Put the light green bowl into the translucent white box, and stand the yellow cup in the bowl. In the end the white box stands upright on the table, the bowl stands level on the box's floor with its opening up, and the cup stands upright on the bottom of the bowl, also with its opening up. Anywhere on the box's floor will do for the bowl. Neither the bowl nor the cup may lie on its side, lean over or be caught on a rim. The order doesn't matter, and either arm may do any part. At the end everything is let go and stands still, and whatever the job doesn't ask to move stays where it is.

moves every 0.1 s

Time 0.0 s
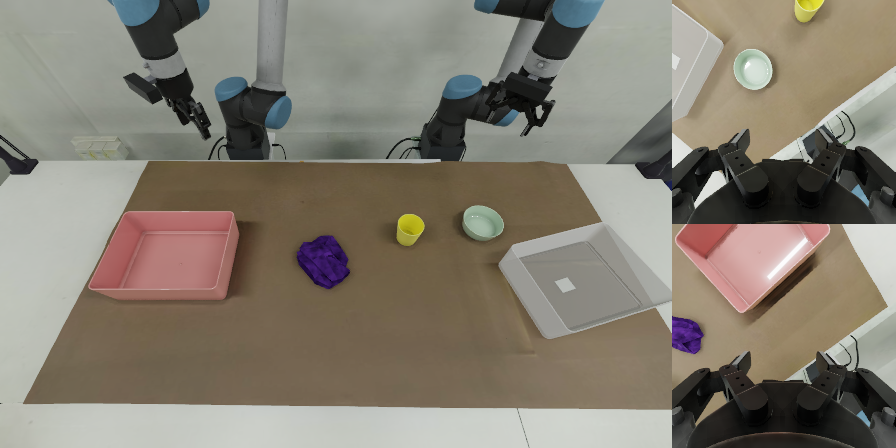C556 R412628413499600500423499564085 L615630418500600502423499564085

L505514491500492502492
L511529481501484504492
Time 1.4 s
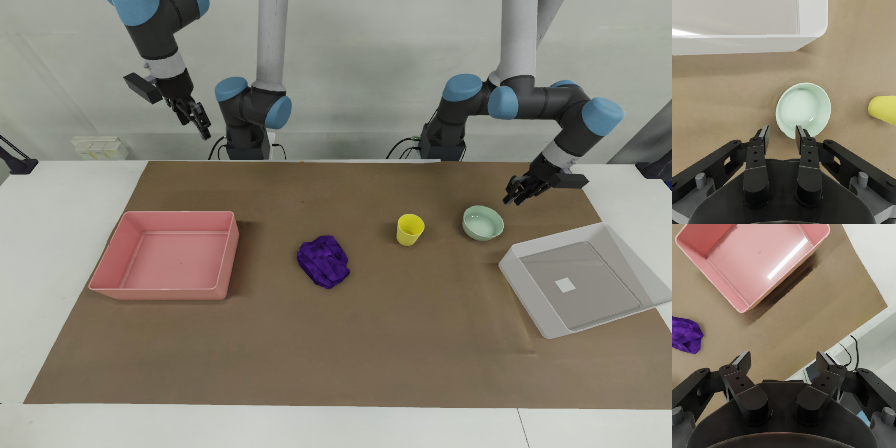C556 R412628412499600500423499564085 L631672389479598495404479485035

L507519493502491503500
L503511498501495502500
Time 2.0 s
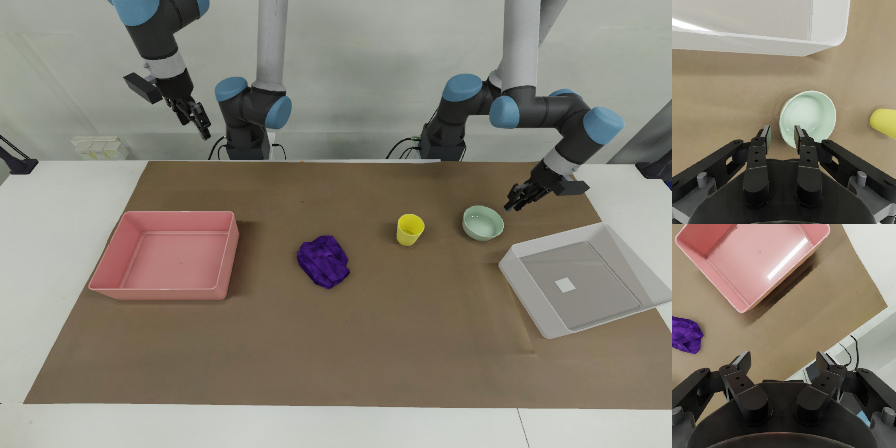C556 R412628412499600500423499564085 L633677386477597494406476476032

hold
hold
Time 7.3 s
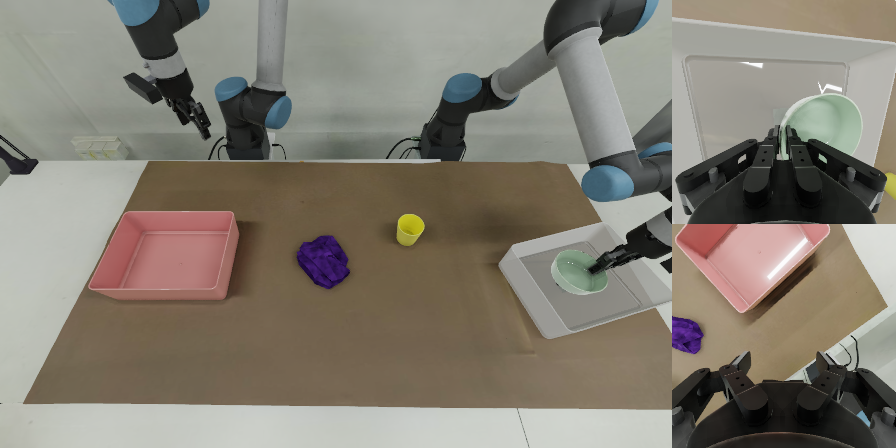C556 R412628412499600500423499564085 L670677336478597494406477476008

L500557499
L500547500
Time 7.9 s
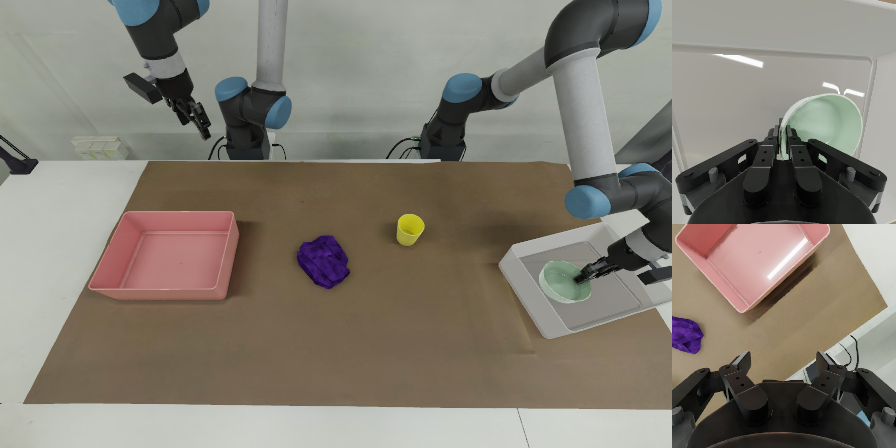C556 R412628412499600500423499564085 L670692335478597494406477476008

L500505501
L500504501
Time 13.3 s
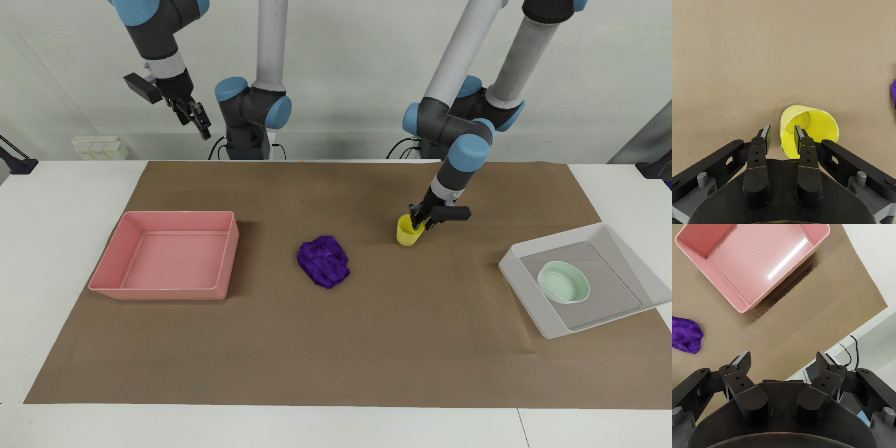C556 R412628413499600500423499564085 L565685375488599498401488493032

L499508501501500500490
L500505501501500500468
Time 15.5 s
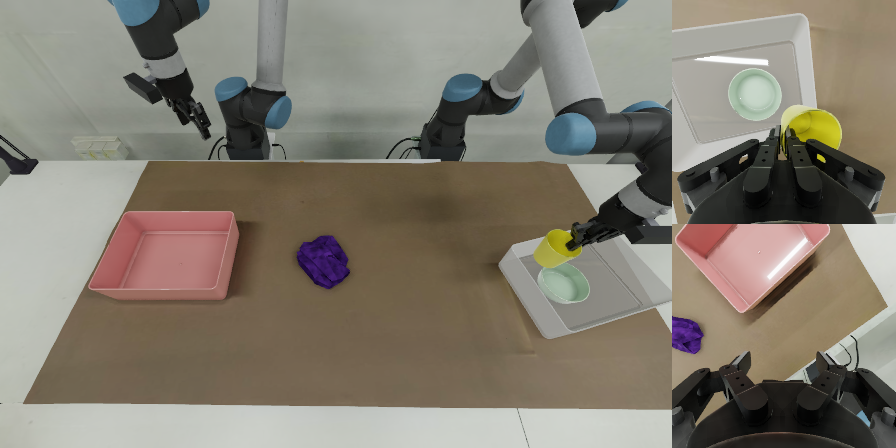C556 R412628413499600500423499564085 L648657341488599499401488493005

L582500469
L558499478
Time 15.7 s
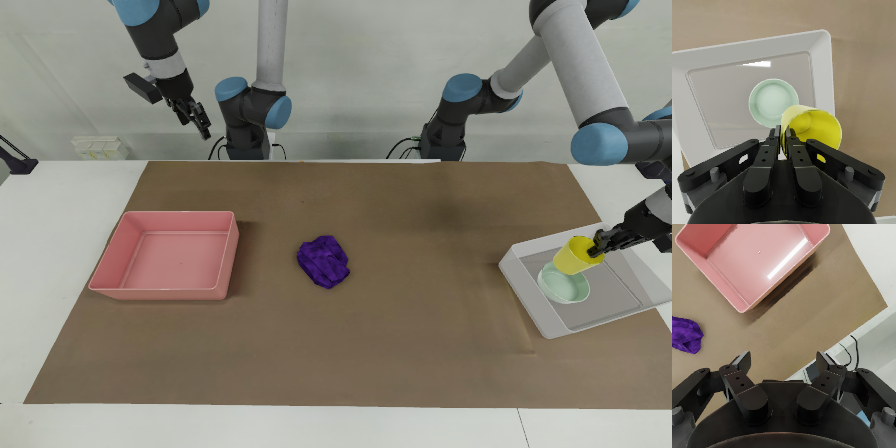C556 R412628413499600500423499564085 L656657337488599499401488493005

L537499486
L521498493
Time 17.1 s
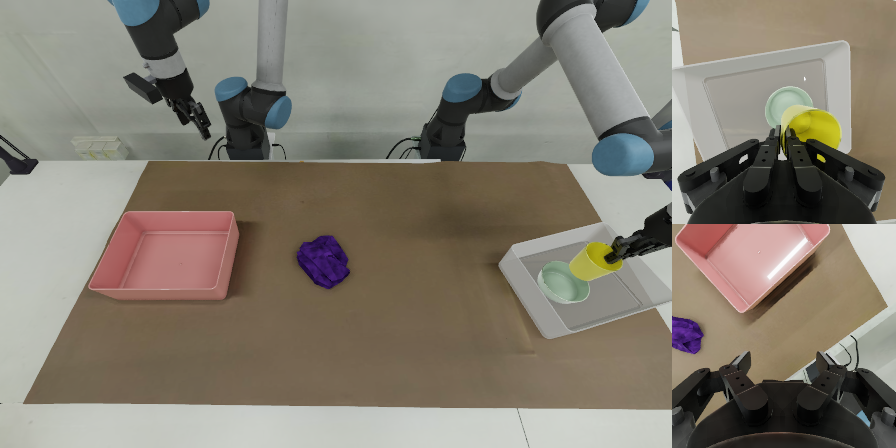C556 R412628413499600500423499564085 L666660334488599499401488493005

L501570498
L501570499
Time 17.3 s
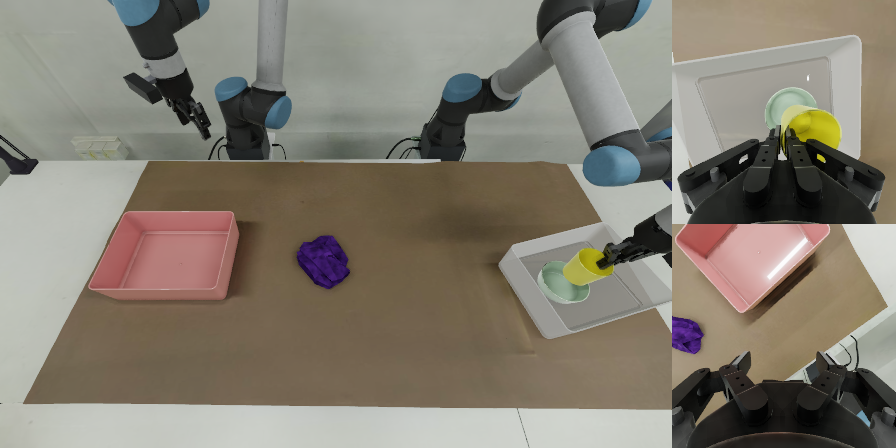C556 R412628413499600500423499564085 L666667334488599499401488493005

L501564499
L501553500
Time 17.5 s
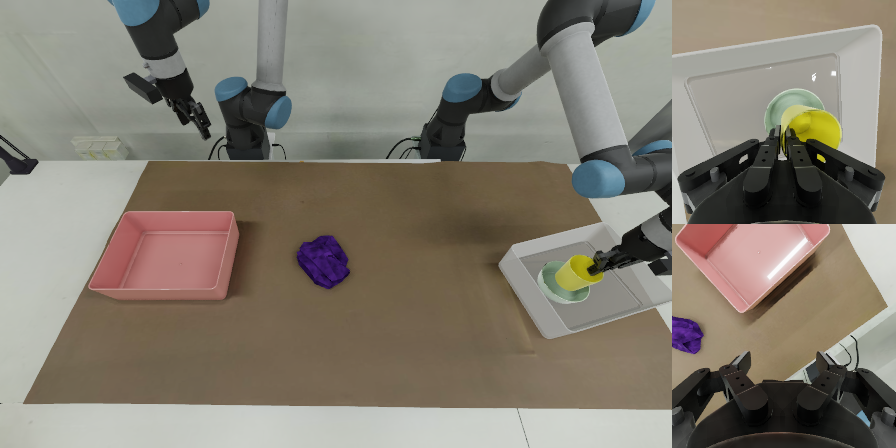C556 R412628413499600500423499564085 L666675333488599499401488493005

L500545500
L500531501
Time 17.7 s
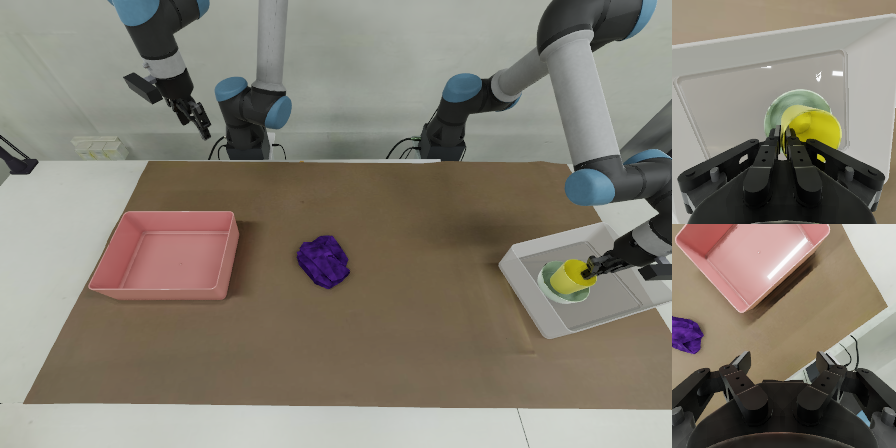C556 R412628413499600500423499564085 L666680333488599499401488493005

L500521501
L500512501
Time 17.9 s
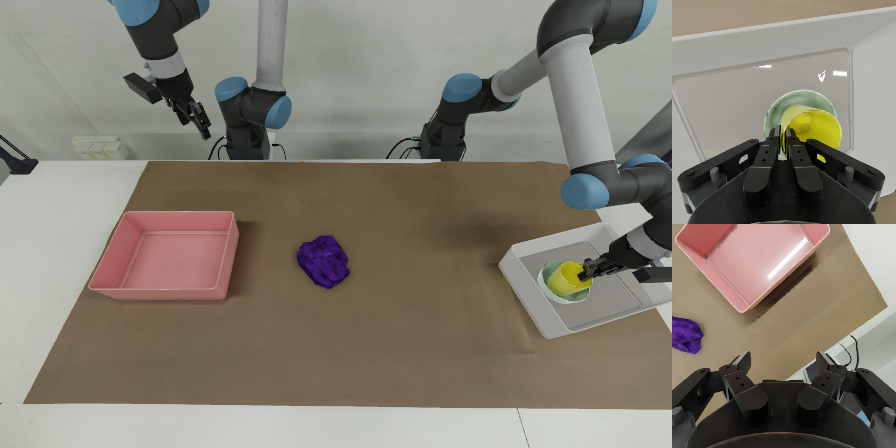C556 R412628413499600500423499564085 L666683333488599499401488493005

L500507501
L500504500
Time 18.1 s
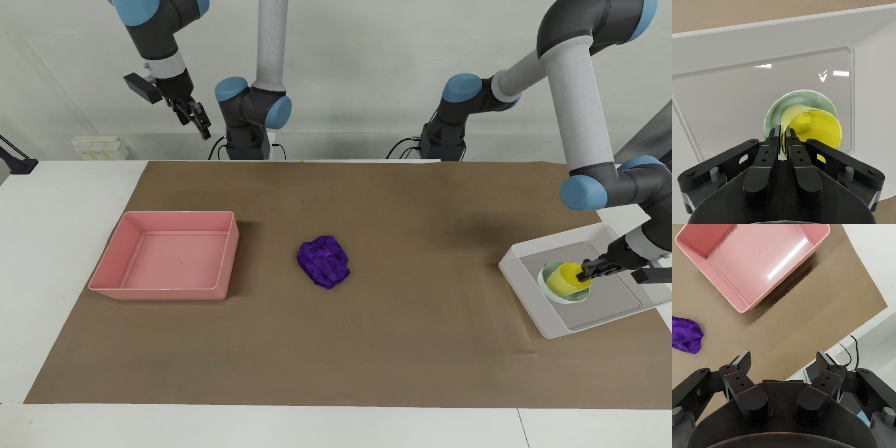C556 R412628413499600500423499564085 L666684333488599499401488493005

L500503500
hold
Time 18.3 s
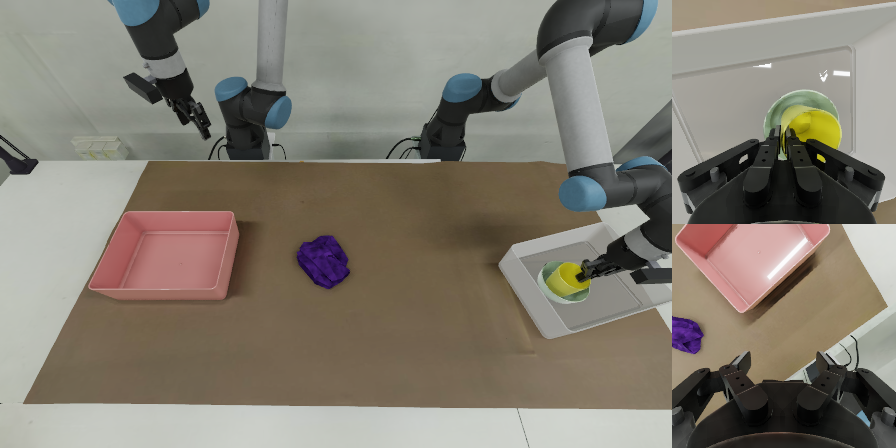C556 R412628413499600500423499564085 L666685333488599499401488493005

hold
hold
hold
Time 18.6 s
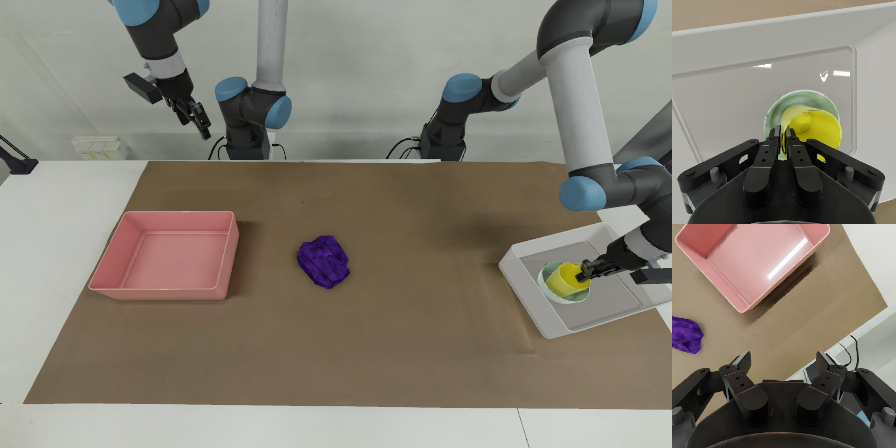C556 R412628413499600500423499564085 L666685333488599499401488493005

L500499500500500500527
L500499500500500500527
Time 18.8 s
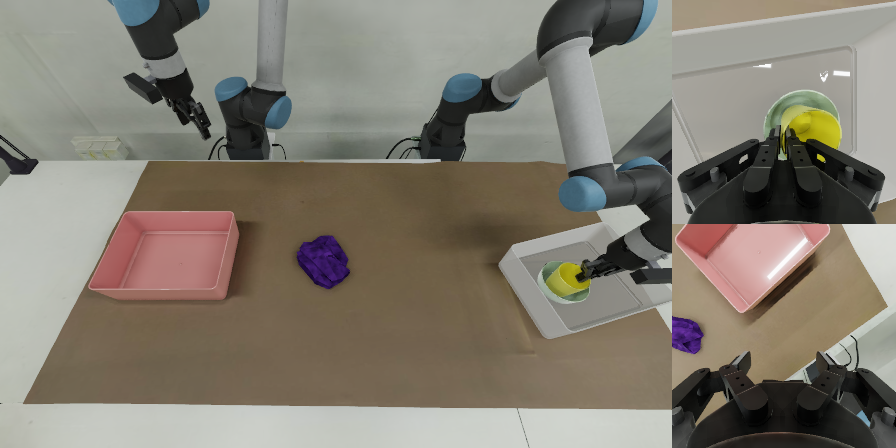C556 R412628413499600500423499564085 L666685333488599499401488493005

L502487500500500500527
L503475501500500500527
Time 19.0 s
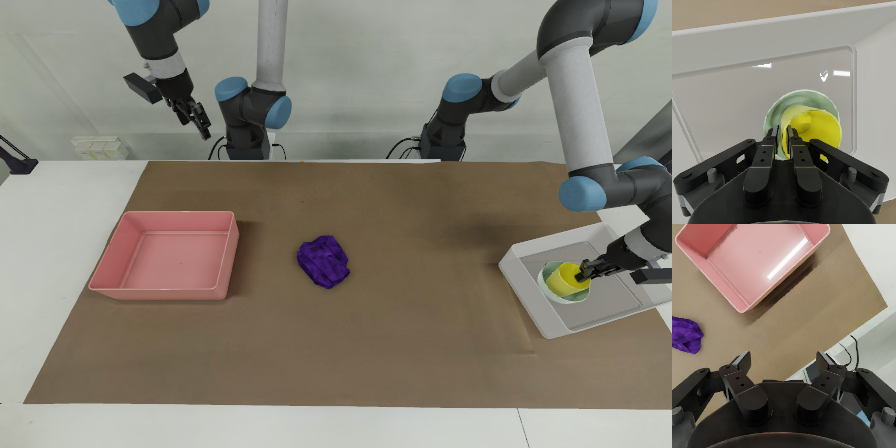C556 R412628413499600500423499564085 L666684334488599499401488493018

L505454501500500500521
L508434500500500500506
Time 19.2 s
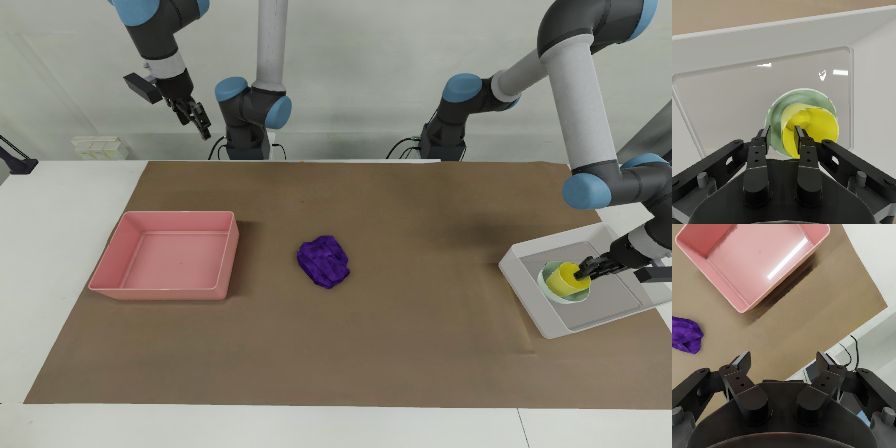C556 R412628413499600500423499564085 L666682334488599500401488493032

L509420505500500500531
L509411510499500500531
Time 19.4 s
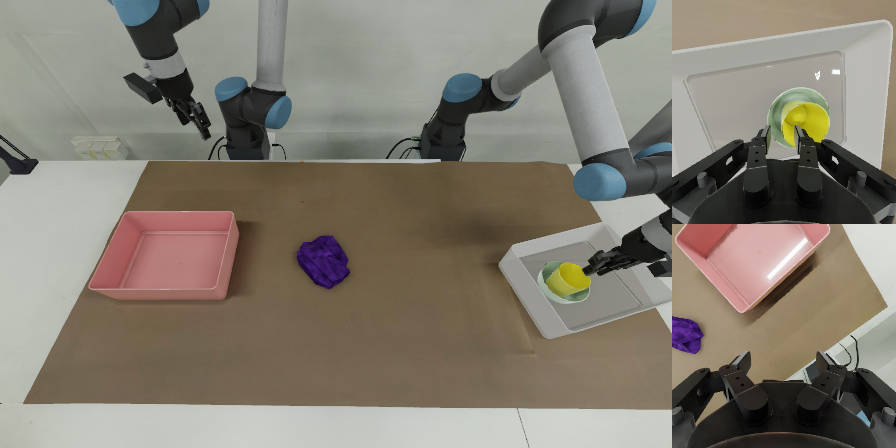C556 R412628413499600500423499564085 L667675334488599500401488493032

L508418515499500500540
L507428518499500500540
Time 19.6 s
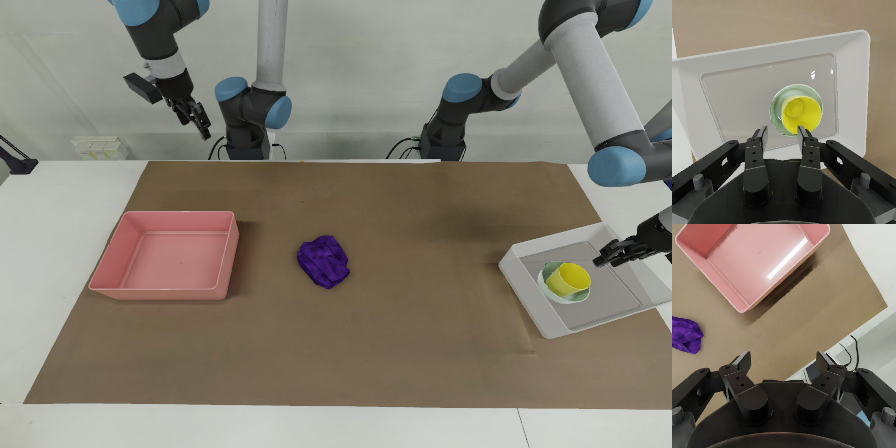C556 R412628413499600500423499564085 L668665335488599500401488493040

L505447514499500500540
L503464510499500500531
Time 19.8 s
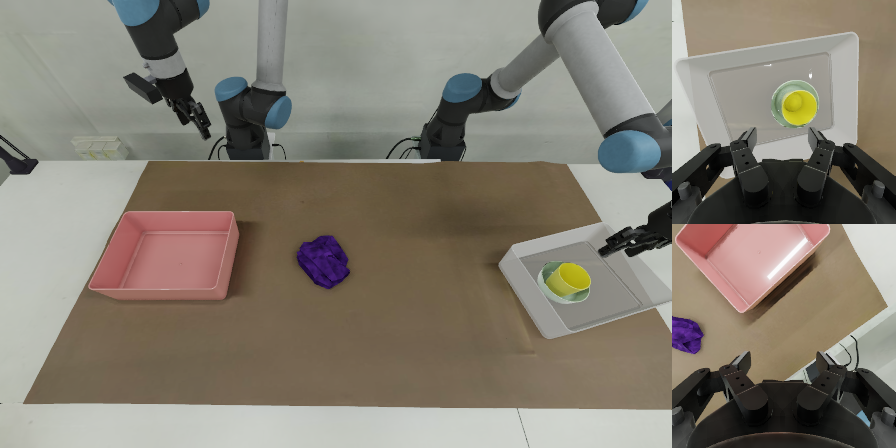C556 R412628413499600500423499564085 L669658337488599500401488493067

L502477506499500500518
L501485503499500500513
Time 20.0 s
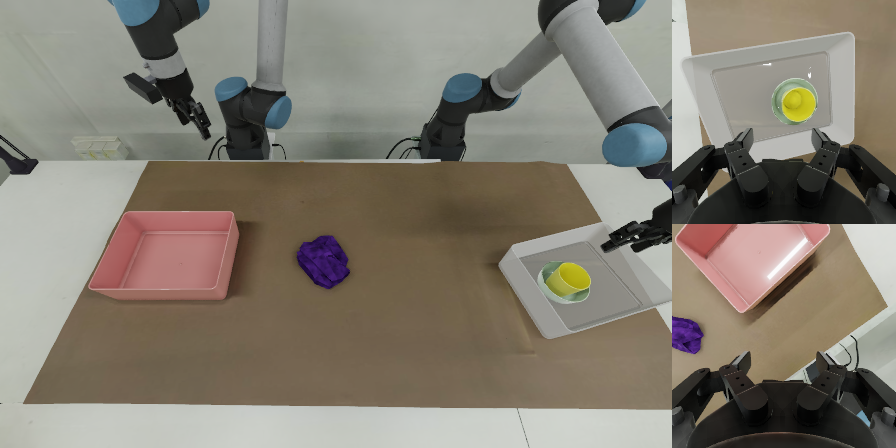C556 R412628413499600500423499564085 L669655339488599501401488493079

L501489501499500499509
L500490500
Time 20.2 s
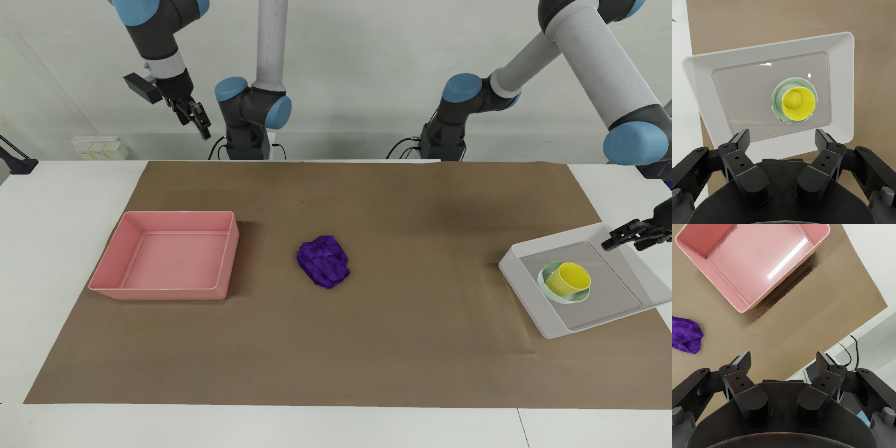C556 R412628413499600500423499564085 L669654339488599501401488493085

L500492500
L500494500
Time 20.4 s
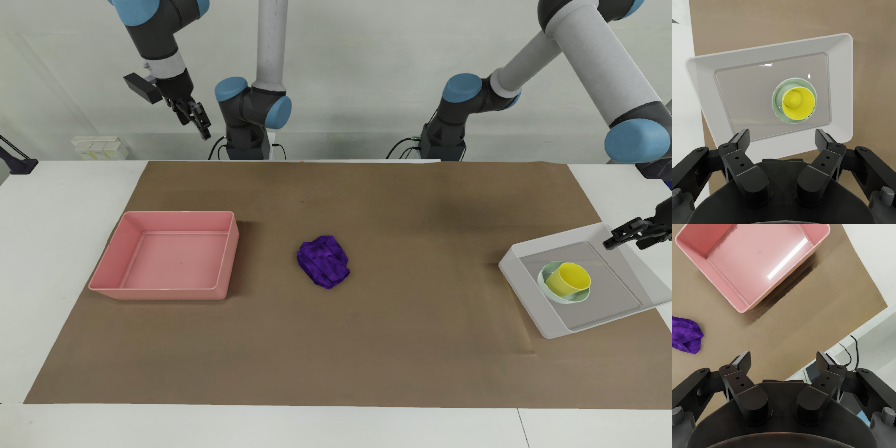C556 R412628413499600500423499564085 L670653339488599500401488493085

L500497499
hold
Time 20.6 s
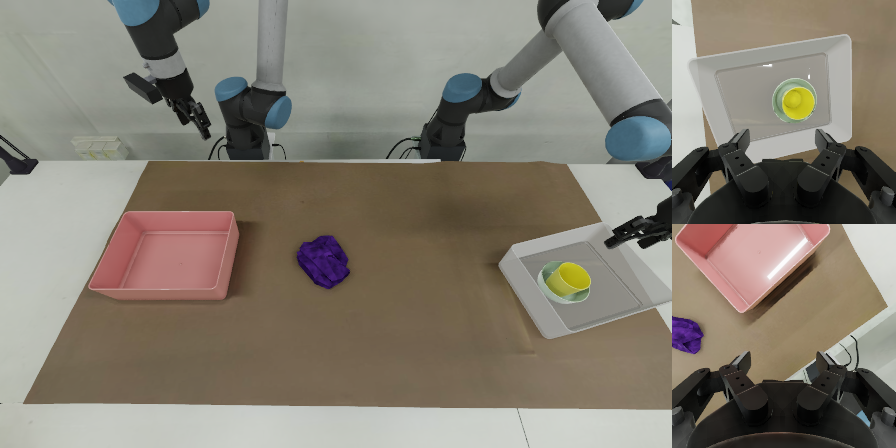C556 R412628413499600500423499564085 L670652339488599500401488493085

hold
hold
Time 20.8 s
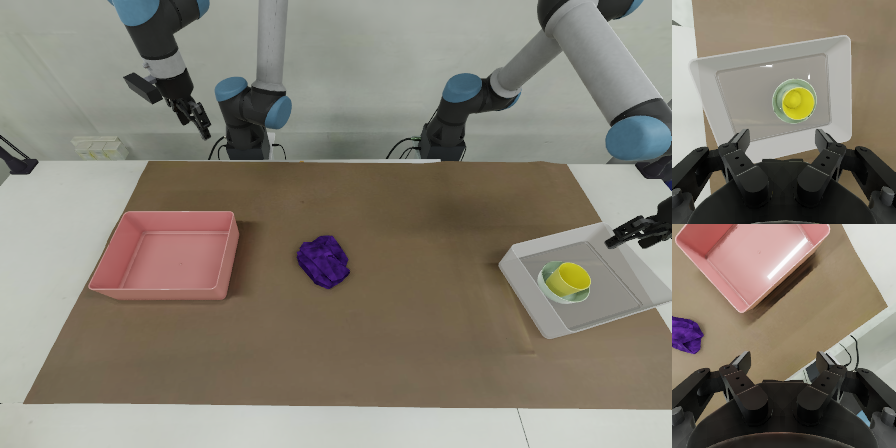C556 R412628413499600500423499564085 L670652339489599499401489493085

L499502500
L499502500
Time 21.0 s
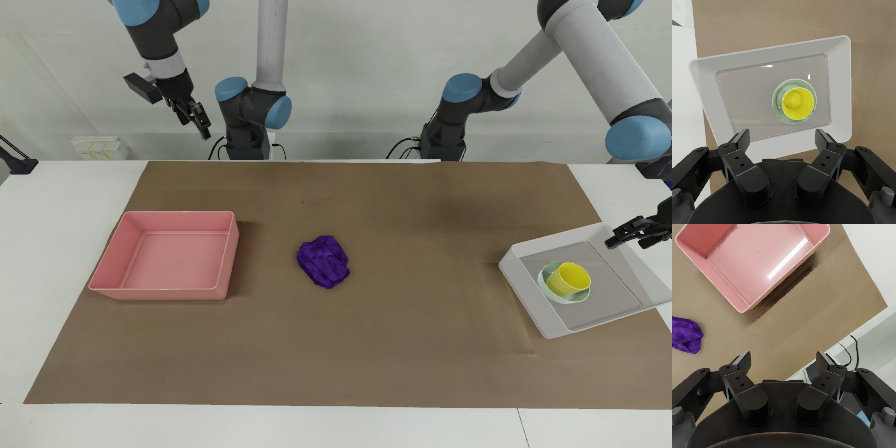C556 R412628413499600500423499564085 L669652339489599499401489493085

L500502500
L500502500
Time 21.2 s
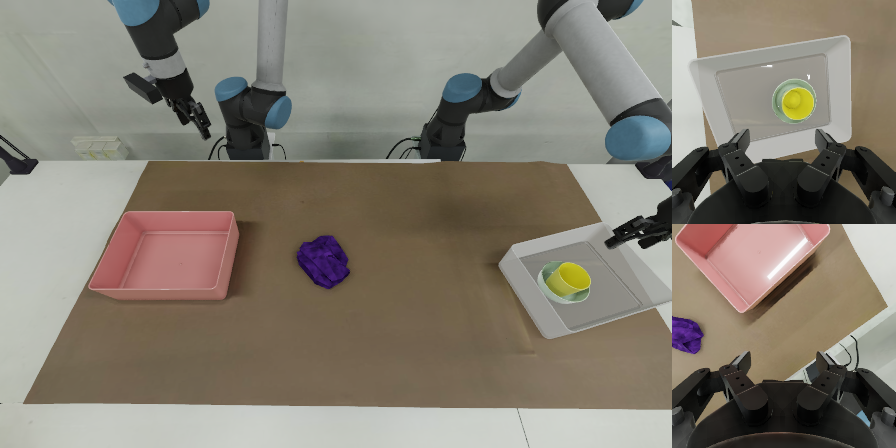C556 R412628413499600500423499564085 L669652339489599499401489493085

L500502500
L500502500
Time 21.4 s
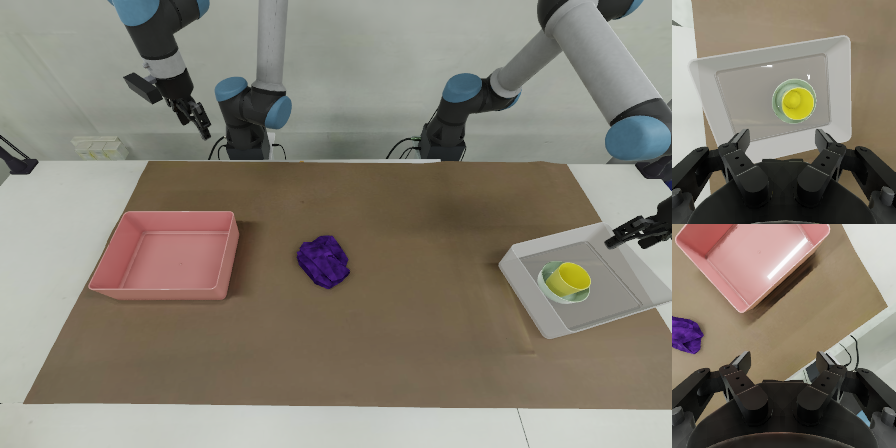C556 R412628413499600500423499564085 L669652339489599499401489493085

L500502500
hold
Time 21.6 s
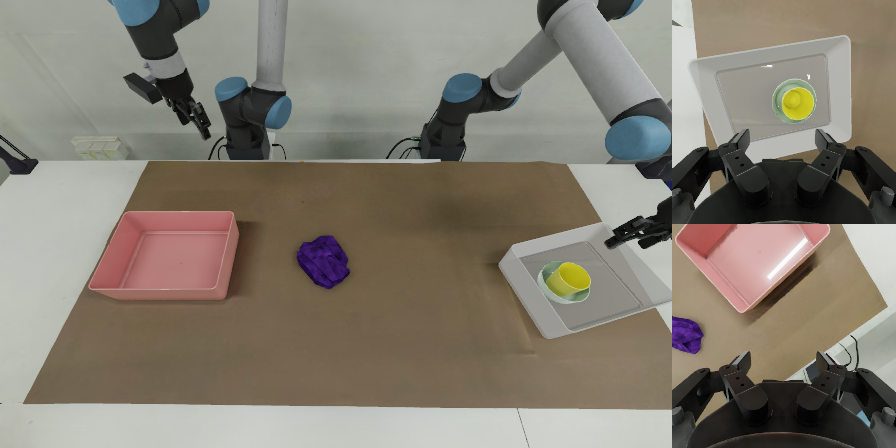C556 R412628413499600500423499564085 L669652339489599499401489493085

hold
hold
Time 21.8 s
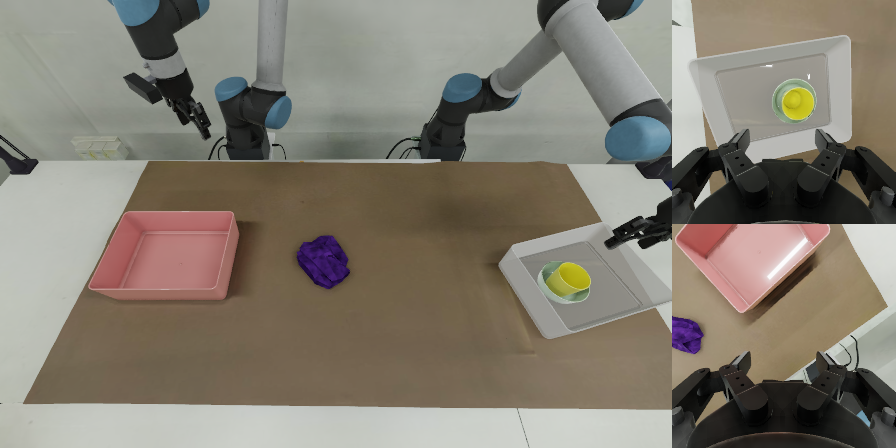C556 R412628413499600500423499564085 L669652339489599500401489493085

done
